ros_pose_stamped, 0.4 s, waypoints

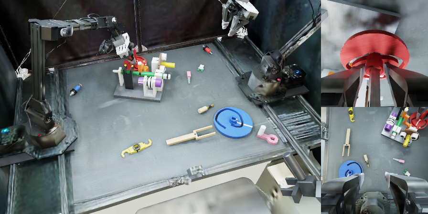R 16 -237 349, 0 38 -93, 100 -1 -1, 38. L 285 60 82, -11 -34 -93, 97 -24 -2, 28. Camera -712 228 864, 64 -19 -74, -29 -96 0
right_pose: {position: {x: 0.0159, y: -0.2368, z: 0.3494}, orientation: {x: -0.698, y: -0.690, z: -0.134, w: 0.137}}
right_gripper: {position: 0.0384}
left_pose: {position: {x: 0.2848, y: 0.0598, z: 0.0818}, orientation: {x: 0.774, y: 0.607, z: -0.149, w: 0.102}}
left_gripper: {position: 0.0276}

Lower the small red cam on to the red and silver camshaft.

right_pose: {position: {x: -0.0146, y: -0.2406, z: 0.3032}, orientation: {x: -0.764, y: -0.629, z: -0.104, w: 0.099}}
right_gripper: {position: 0.0533}
left_pose: {position: {x: 0.2849, y: 0.0599, z: 0.0838}, orientation: {x: 0.774, y: 0.607, z: -0.149, w: 0.102}}
left_gripper: {position: 0.0391}
